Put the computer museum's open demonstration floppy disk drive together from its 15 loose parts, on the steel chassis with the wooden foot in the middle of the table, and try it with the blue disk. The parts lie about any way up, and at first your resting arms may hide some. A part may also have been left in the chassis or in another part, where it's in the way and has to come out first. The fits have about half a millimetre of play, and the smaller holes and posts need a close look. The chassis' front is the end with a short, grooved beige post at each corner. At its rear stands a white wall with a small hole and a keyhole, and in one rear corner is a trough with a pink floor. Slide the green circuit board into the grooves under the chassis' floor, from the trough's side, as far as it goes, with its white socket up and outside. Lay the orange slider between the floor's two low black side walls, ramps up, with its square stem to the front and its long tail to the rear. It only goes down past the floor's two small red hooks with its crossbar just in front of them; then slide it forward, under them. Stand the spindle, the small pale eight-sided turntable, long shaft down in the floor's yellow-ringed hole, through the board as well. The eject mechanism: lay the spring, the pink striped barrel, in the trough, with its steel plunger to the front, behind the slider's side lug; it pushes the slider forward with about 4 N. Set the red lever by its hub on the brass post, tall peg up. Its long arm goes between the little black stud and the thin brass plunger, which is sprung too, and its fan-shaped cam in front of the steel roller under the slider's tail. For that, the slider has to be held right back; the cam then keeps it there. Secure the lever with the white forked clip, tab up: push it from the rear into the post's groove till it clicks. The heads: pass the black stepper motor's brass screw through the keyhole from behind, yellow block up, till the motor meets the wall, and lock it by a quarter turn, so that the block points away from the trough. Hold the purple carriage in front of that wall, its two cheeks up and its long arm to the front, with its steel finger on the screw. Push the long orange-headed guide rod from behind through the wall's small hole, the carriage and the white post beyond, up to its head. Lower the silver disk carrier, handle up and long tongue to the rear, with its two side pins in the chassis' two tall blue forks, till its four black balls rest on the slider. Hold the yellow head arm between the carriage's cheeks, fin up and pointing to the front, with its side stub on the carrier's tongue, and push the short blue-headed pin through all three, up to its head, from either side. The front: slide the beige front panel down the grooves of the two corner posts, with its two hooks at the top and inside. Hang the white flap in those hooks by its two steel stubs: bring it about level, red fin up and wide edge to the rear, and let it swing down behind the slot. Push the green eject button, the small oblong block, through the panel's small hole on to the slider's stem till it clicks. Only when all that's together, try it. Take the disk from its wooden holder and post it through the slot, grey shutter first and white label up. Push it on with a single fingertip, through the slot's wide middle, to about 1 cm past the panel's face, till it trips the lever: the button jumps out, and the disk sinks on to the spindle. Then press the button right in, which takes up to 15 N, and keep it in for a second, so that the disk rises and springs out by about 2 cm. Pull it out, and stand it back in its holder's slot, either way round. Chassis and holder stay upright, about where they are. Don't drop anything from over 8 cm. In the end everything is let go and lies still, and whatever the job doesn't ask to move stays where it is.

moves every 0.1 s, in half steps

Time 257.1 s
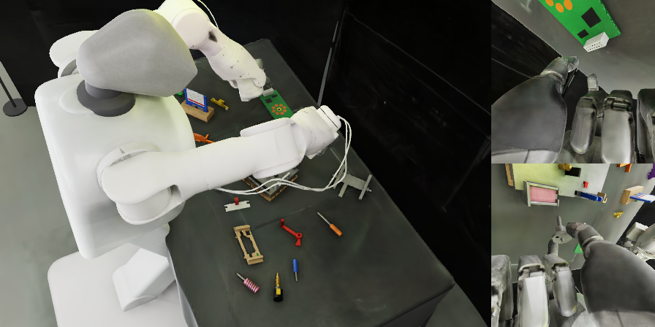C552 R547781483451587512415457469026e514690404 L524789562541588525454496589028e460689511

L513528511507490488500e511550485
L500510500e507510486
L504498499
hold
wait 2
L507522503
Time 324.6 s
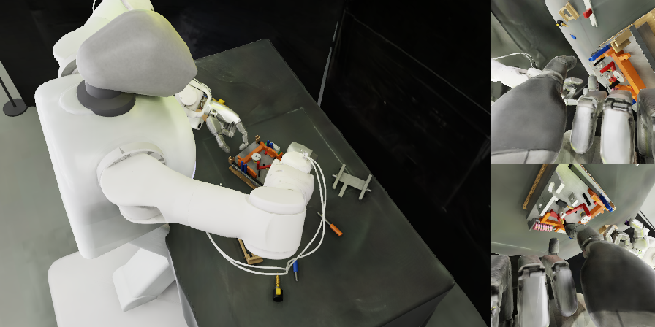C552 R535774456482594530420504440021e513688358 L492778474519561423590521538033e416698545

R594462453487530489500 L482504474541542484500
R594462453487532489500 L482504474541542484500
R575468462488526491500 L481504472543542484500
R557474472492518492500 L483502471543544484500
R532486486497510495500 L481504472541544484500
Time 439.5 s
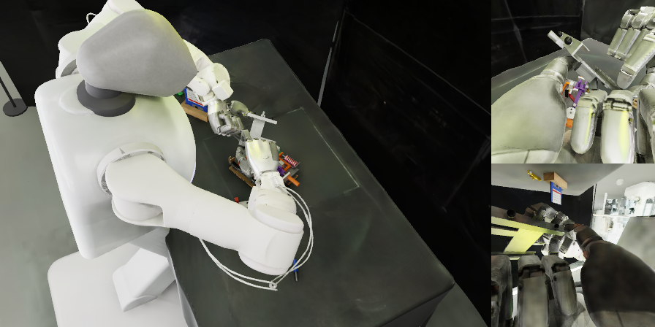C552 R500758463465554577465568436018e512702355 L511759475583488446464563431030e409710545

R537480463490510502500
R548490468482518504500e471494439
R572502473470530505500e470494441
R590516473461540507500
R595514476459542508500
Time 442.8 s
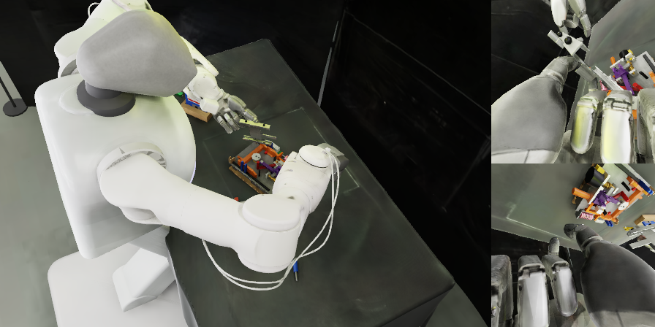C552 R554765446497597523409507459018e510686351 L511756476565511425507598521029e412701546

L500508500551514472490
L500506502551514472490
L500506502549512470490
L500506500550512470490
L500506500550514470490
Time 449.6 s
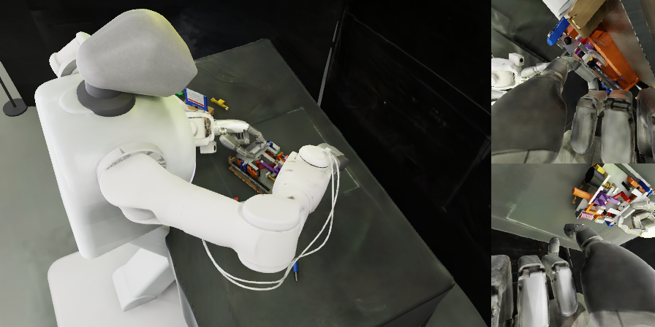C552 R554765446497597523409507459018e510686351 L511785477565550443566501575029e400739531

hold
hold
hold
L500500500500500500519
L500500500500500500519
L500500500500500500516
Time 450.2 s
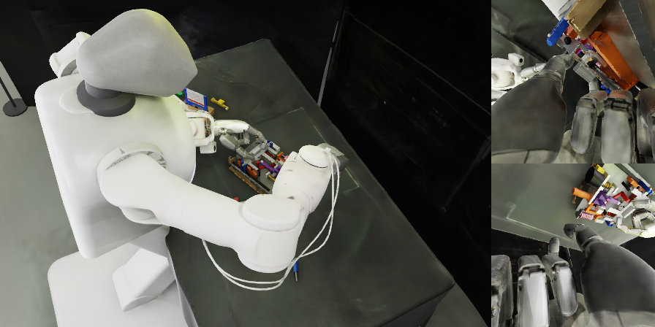C552 R554765446497597523409507459018e510686351 L511785477565550443566501575040e400740531

hold
hold
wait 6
L500478502
L499456502
L487460526502498501500
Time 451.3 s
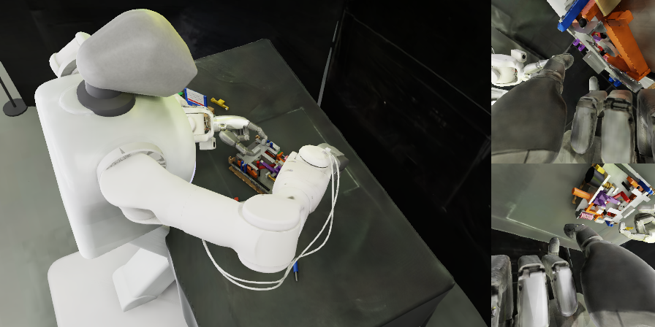C552 R554765446497597523409507459018e510686351 L510780478565550443566501575042e398736533

L476470549505498505500
L463480572508496506495
L453484589510494508495
L450486596509494510495
L450486596508496508500
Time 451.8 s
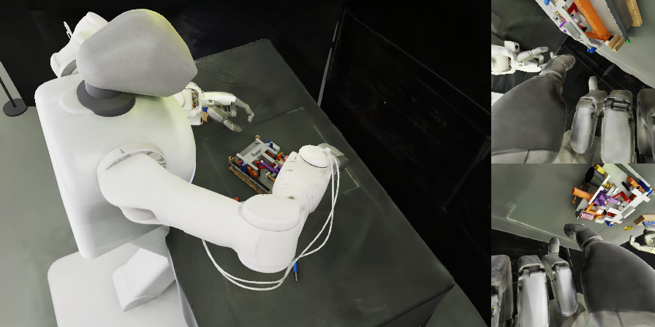C552 R554765446497597523409507459018e510686351 L499774499563558449563500578037e386721541

L450486594510496508500
L450486596511494510500
L450486596511494510494
L448486594510496508494
L450484594508496508500
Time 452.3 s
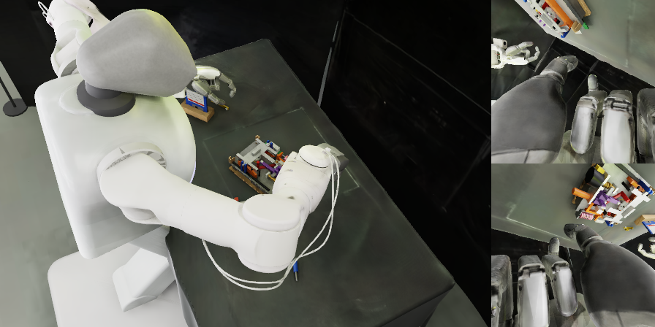C552 R554765446497597523409507459018e510686351 L485770524560568457559499580030e373702543

L450484594509494510500
L450492594510494508500
L450500594510494508500
L460538575506496507500
L468574559
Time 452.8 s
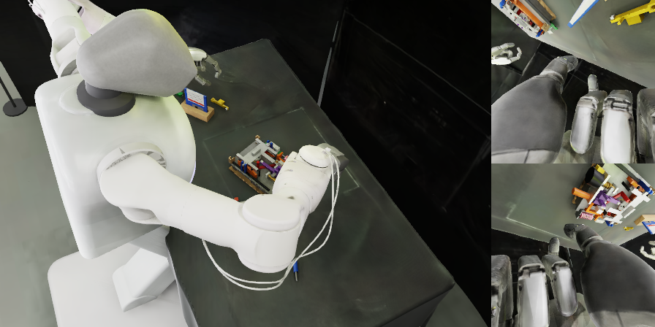C552 R554765446497597523409507459018e510686351 L473775548556575465556497583030e369694541

L476588545500500502500
L480588538502498501500
L484572528
L488556521
L494528510
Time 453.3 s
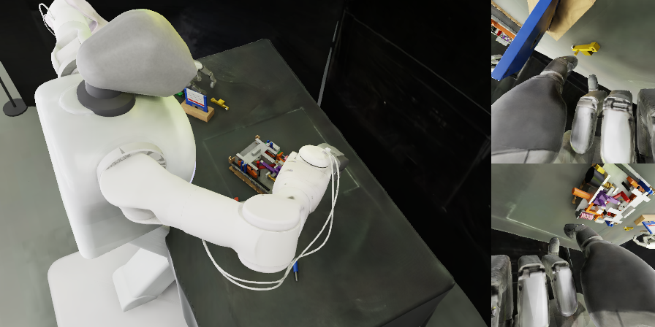C552 R554765446497597523409507459018e510686351 L468794557556576466555496583030e374705542

L500506500
hold
hold
L511518493500500502495
L522538489500500502495
L520536489
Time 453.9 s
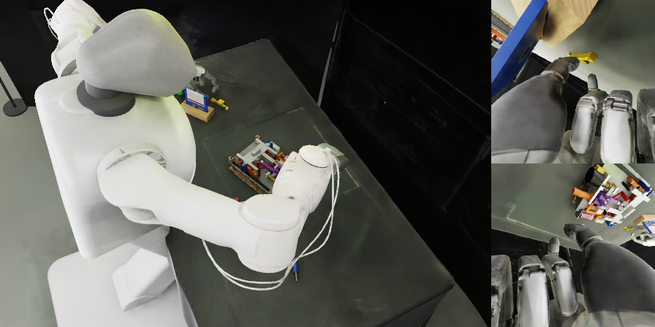C552 R554765446497597523409507459018e510686351 L471799556555576466555497583025e376710542

L515526492
L511520493
L509518494
L505510497500500500492
L502502500500500500492
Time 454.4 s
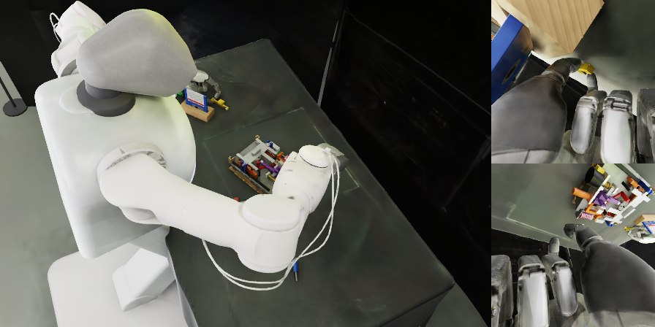C552 R554765446497597523409507459018e510686351 L473803554555576466555497583020e378714542

L500500502500500500492
L500500500500500500495
L500500500500500498488
L500500500500500498490
L500500500500500500493
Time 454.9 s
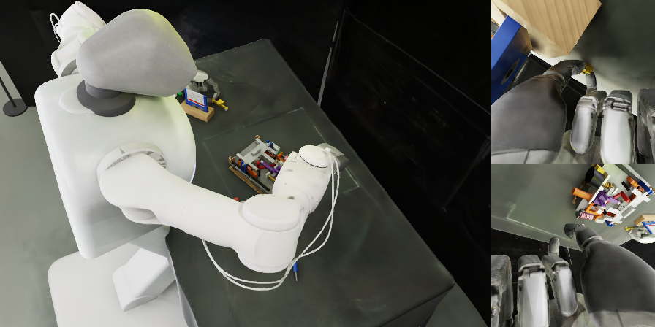C552 R554765446497597523409507459018e510686351 L473803554555576466555497583009e378714542

L500500500500500500493
L500478500500500500493
L500458500
L499454504
L499456502
L500476502
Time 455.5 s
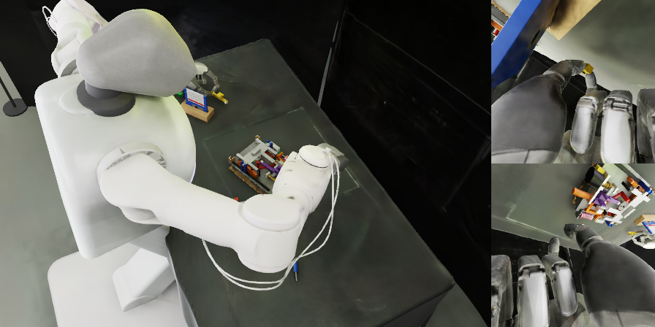C552 R554765446497597523409507459018e510686351 L473794554555576466556497583009e375707543

L500494502
hold
hold
L504470489496500501494
L509442477490500502494
L514420472486500503494
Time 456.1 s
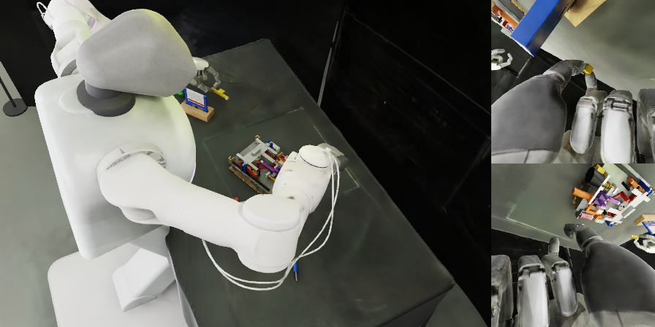C552 R554765446497597523409507459018e510686351 L475785550554575462556502583009e373702542

L515406468484500504494
L518406463479500505494
L521410456473500506494
R488496509508504517500 L521436450459498508494
R477492516516506533500 L523464447447498510494
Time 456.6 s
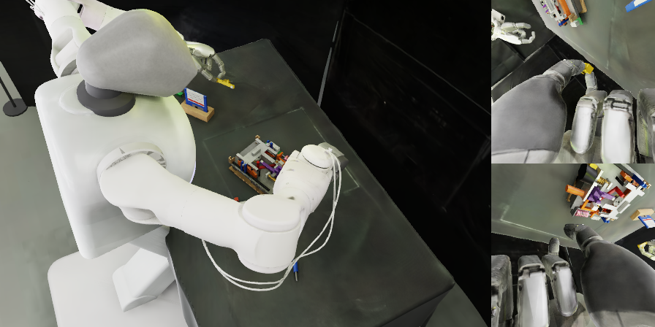C552 R553764448489595528408501461018e510687351 L480764538550563441554531578009e369693541

R472492519522506542500 L526476445445500511494
R469492524525508547500 L527480447445500511494
R467492524526508549500 L525482447443500511494
R465492525526508551500 L524482445443500511494
R465492525524508552500 L526482445443500511494
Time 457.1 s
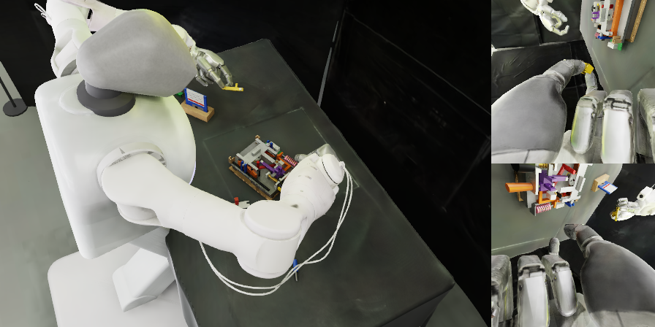C552 R545762454455574549411470464018e511692351 L486759525545532417548570553009e373699543

R465492525526508551500 L526484445443500511494
R465492525526508551500 L524484445443500511494
R465494525526508549500 L524482445443500511494
R465492525526508549500 L524484445445500511494
R465492525526508551500 L524484445445500511494
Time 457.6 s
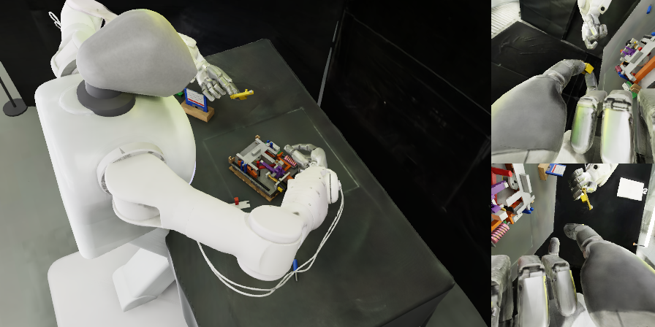C552 R535759461433531568431440459018e512699353 L493754510545488411539592508009e381709544

R465492525526508551500 L524484445444500513494
R463494525526508551500e505528519 L524484445444500513494
R463494527526508551500e503528522 L524486445443500511494
R463492527526508549500 L524486443443500511494
R465492525526508549500 L529496432445500511494e545540490
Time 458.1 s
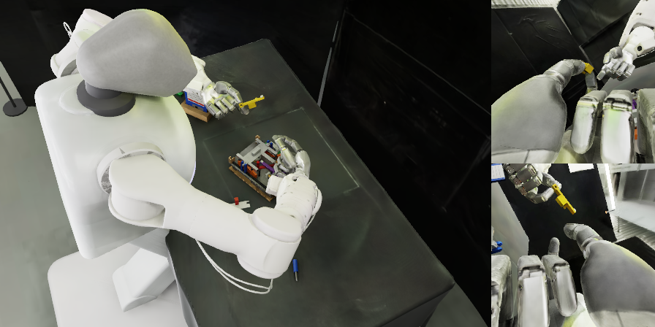C552 R525756469439474575464425444018e512709358 L501750493549446432527584453009e389721542

R464492523526506549500 L533508422449500512494e554546483
R470494519520506541500 L530510435463500507494
R477496516516504531500 L523518447475500506494
R488498509508502517500 L512510473488500503494
R497500503 L503504493
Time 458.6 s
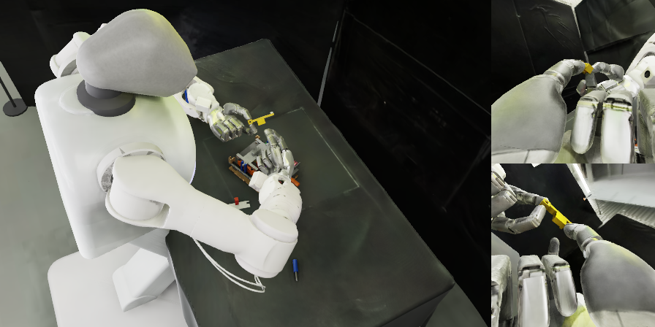C552 R519755473453448571483426435018e511716362 L506752480553433447523571433009e398730538

hold
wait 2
R494494508
R487488515502498500500
R486486520
R486484520500496500500
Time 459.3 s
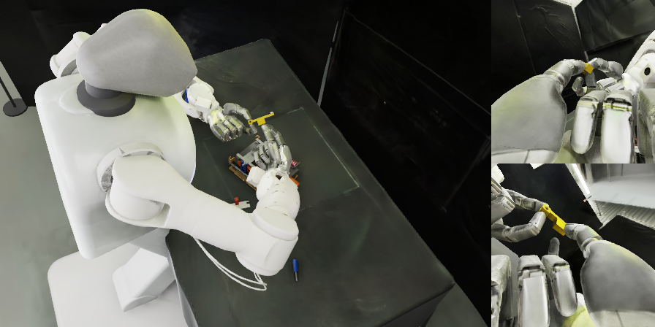C552 R516752476452447570483427434018e512716363 L506752480553433448523571433009e398730538

R486484518
R486486518502498501500
R492492510502498501495
R499496502500500500495
R500500500500500500493e494510493
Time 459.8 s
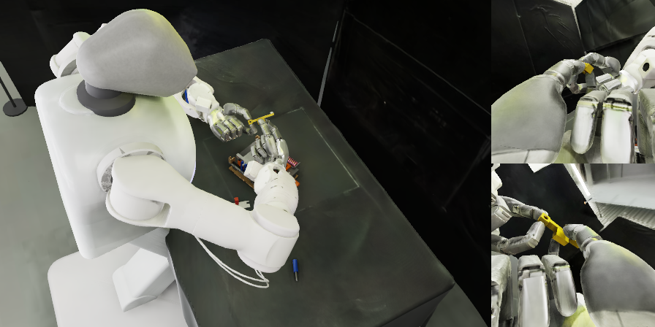C552 R514750479452447569485427433014e512716364 L506752480553433448523571433009e398730538

R500502500500500500494e494512493
R500502500500500500489
R500500500500500500492
R500500500500500500494
R500500500500500500494
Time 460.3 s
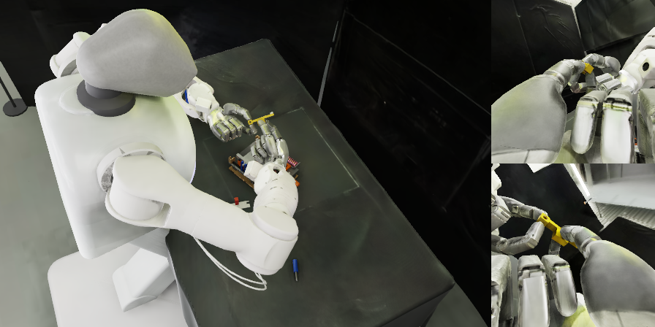C552 R514750479452447569485427433008e512717364 L506753480553433448523571433009e398730538

R500500500500500500494
hold
hold
hold
L500498500500500500515
L500498500500500500515
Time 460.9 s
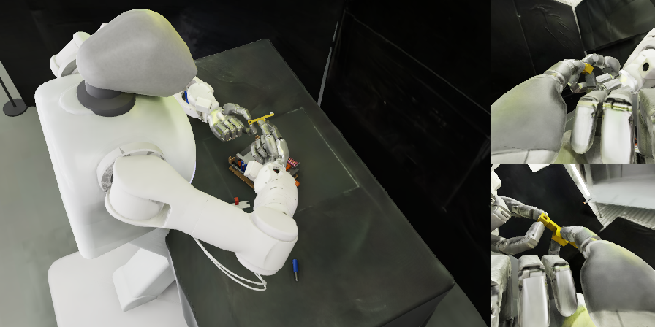C552 R514750479452447569485427433008e512717364 L506752480553433448523571433013e398730538

L500500500500500500509
hold
hold
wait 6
L487518513
L475534526502500500500
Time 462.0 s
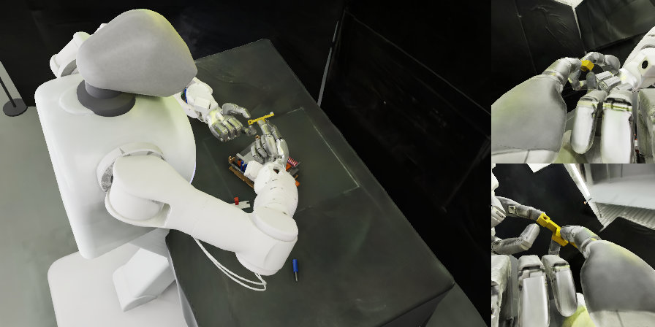C552 R514750479452447569485427433008e512717364 L504755482552433448523571433019e397730538

L485530522521500493500
L499518515536498486500
R506504499492494481495 L511506510543496482500
R513510495484488465495 L517500504547496483500
R521510493479486454495 L519498504549496480500
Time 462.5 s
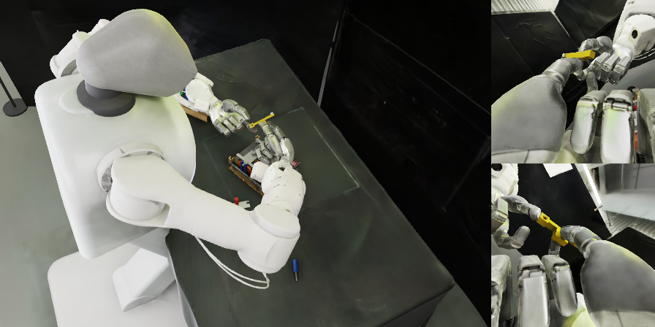C552 R516752478438463570475425438008e513713363 L506758485545450426536586464019e397727539

R521512493475482446495 L519498504549496480500
R523512495475482446495 L519498504549496480500
R523512495475482446495 L517498504549496480500
R523512493475482446495 L517498502549496480500
R523512493475482446495 L519498502549496480500
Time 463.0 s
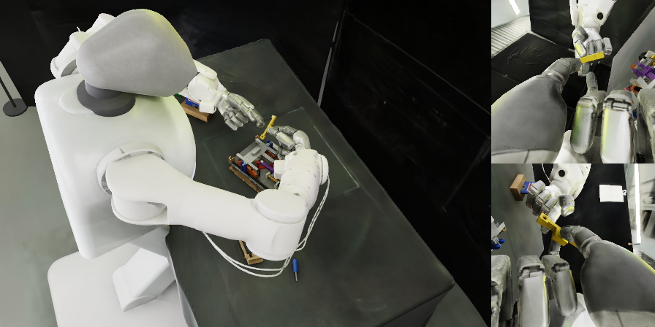C552 R522756476421517559447432449008e515701365 L511758485542482411553585507019e399723541

R521512495475482446495 L519498504547496481500
R521510495475482446495 L517498504547496481500
R519510495475482446495 L519498502549496480500
R519512495477480446495 L519496502549498480500e516482507
R519512495477480446495 L519496502549498480500e518482506
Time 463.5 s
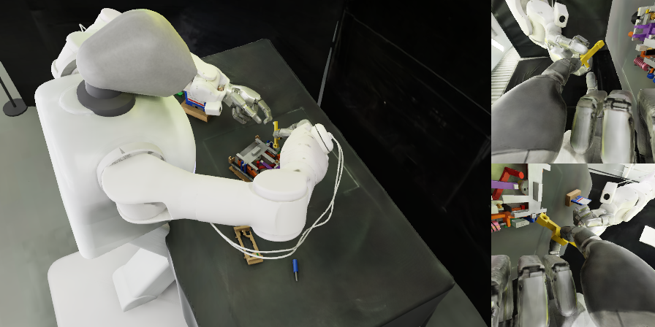C552 R527760474436568535425454452008e516689370 L516758486545516412566561544019e402720543

R521512495475482446495 L519496502549496480500
R521512493475482446495 L516498500549496480500
R519512494475482446495 L519498502549496480500
R518512496475482446495e493450541 L522502497547496483500
R518510496475480446495e490450547 L525504492547498483500
